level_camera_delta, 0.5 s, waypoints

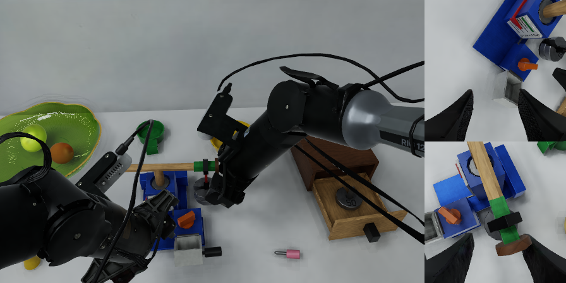R -2 465 354, -46 87 17, 34 -1 94, 55. L -94 448 235, 21 91 35, 67 -39 63, 49. Camera 540, -2 72 69, 100 3 0

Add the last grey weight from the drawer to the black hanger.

R624465500496566497502 L500500500500500500501
